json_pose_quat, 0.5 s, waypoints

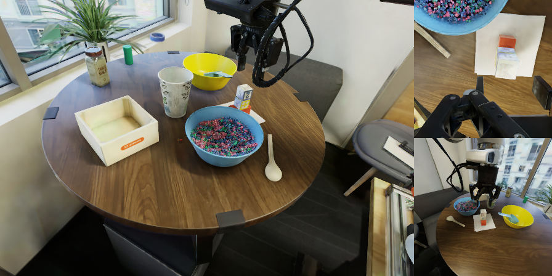R 586 -7 138, -10 -2 -100, 92 -38 -8, 61. Camera 421 514 392, 33 -66 -67, -85 -52 10
{"arm": {"position": [0.586, -0.007, 0.138], "rotation": [0.018, -0.830, -0.556, 0.047], "gripper": 0.061}}

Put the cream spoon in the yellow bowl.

{"arm": {"position": [0.543, -0.004, 0.153], "rotation": [0.161, -0.708, -0.687, -0.030], "gripper": 0.040}}
